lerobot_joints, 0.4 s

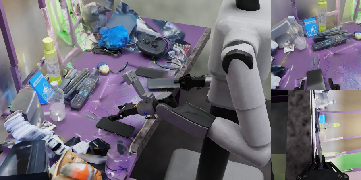R joints -22 54 -61 -93 -44 24 -64, 242 -181 20, 92 39 -1, 3 -4 100, 7. L joints 26 16 8 -125 -7 39 1, 407 178 87, 83 -16 -54, -24 -97 -8, 67. Camera 27 1017 930, 26 -74 -62, -94 -34 0
{"right_j1.pos": -21.9, "right_j2.pos": 54.4, "right_j3.pos": -61.0, "right_j4.pos": -93.2, "right_j5.pos": -43.5, "right_j6.pos": 23.9, "right_j7.pos": -63.5, "right_grip.pos": 10, "left_j1.pos": 26.2, "left_j2.pos": 15.9, "left_j3.pos": 8.4, "left_j4.pos": -125.3, "left_j5.pos": -6.6, "left_j6.pos": 38.9, "left_j7.pos": 0.9, "left_grip.pos": 95}

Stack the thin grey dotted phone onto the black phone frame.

{"right_j1.pos": -19.8, "right_j2.pos": 65.9, "right_j3.pos": -58.9, "right_j4.pos": -103.4, "right_j5.pos": -30.7, "right_j6.pos": -11.0, "right_j7.pos": -56.8, "right_grip.pos": 0, "left_j1.pos": 38.3, "left_j2.pos": 34.9, "left_j3.pos": 6.5, "left_j4.pos": -114.7, "left_j5.pos": 5.6, "left_j6.pos": -11.6, "left_j7.pos": -5.6, "left_grip.pos": 70}
